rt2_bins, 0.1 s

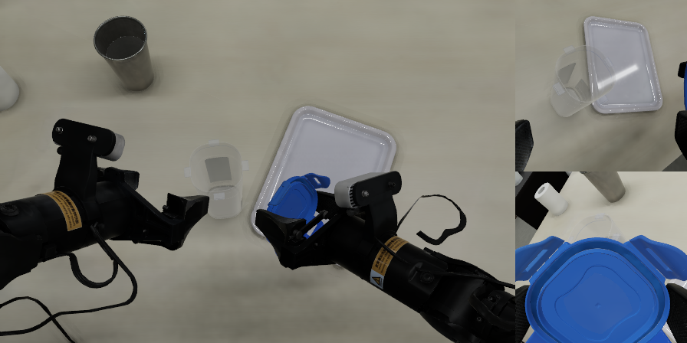R 207 -47 218, 53 69 -49, 43 -72 -55, 88. L 210 107 263, 45 -49 -74, -38 -86 34, 99. Camera 46 -7 782, 35 1 -94, 3 -100 0

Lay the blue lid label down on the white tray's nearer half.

0 131 125 120 119 138 123 46 132 126 119 138 121 121 0
